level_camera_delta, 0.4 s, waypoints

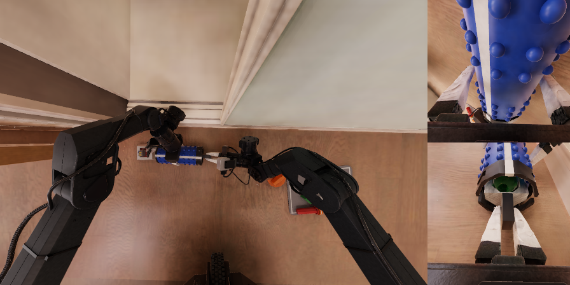R -21 562 -78, -94 34 7, 5 -7 100, 13. L -145 555 -68, 11 86 -50, 3 50 87, 77. Camera 605, 0 100 -3, 100 0 0

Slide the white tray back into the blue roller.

R474501500500500500487 L500500500500500500460
